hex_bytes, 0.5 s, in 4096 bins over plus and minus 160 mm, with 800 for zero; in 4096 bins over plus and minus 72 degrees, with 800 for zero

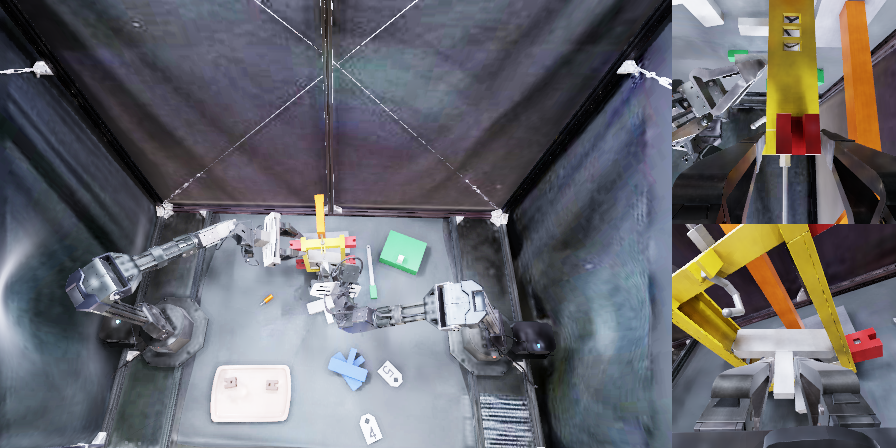R -28 1132 428, -26 39 88, 90 44 7, 18. L -97 1039 460, 77 64 5, -6 0 100, 42. Camera 1236, 0 89 45, 100 0 0

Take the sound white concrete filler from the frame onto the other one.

80E807804800800800FFF800800800800800800FDF
